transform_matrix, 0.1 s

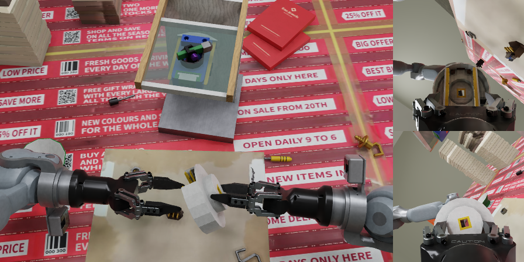R 414 -45 139, 27 96 -7, 57 -22 -79, 68. L 417 21 125, -19 -98 -2, 75 -13 -64, 85. Camera 126 24 840, 51 -6 -86, -11 -99 0
right matrix: 0.777 0.569 0.269 0.414 -0.174 -0.216 0.961 -0.045 0.604 -0.794 -0.068 0.139; gripper: 0.068
left matrix: -0.629 0.754 -0.189 0.417 0.134 -0.134 -0.982 0.021 -0.766 -0.643 -0.017 0.125; gripper: 0.085

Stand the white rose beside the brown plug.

right matrix: 0.777 0.569 0.269 0.415 -0.175 -0.214 0.961 -0.045 0.605 -0.794 -0.066 0.140; gripper: 0.049
left matrix: -0.635 0.751 -0.181 0.415 0.130 -0.127 -0.983 0.014 -0.761 -0.648 -0.017 0.125; gripper: 0.086
